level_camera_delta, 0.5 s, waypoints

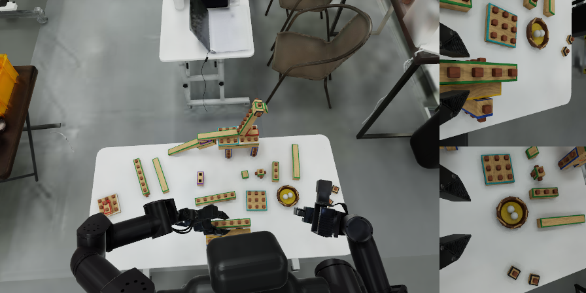R 315 1233 327, -2 94 34, 98 8 -17, 47. L 10 1346 306, 71 71 4, 6 -1 -100, 47. Camera 1464, -1 89 45, 100 1 0

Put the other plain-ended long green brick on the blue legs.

R500500500500500500501 L446437506500499502510
